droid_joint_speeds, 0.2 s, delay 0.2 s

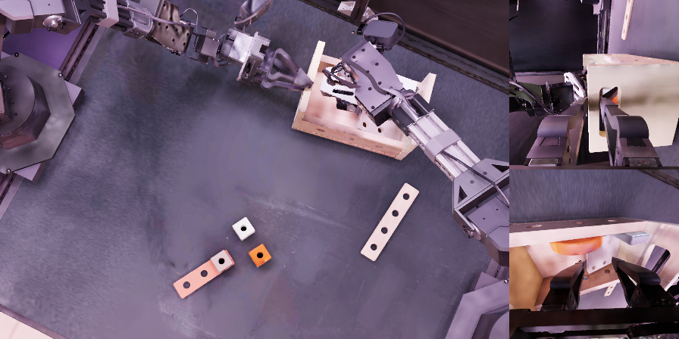R joints -31 34 -13 -10 81 52, 267 -104 57, 3 -27 -96, 16 -95 27, 47. L joints 43 23 38 43 -59 -110, 239 21 125, 14 -98 -14, -2 14 -99, 15. Camera -109 -52 1212, 16 8 -98, 43 -91 0

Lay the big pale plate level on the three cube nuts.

[0.05, 0.08, -0.25, -0.17, 0.43, 0.00, 0.19, 0.00, 0.00, 0.00, 0.00, 0.00, 0.00, 1.00]
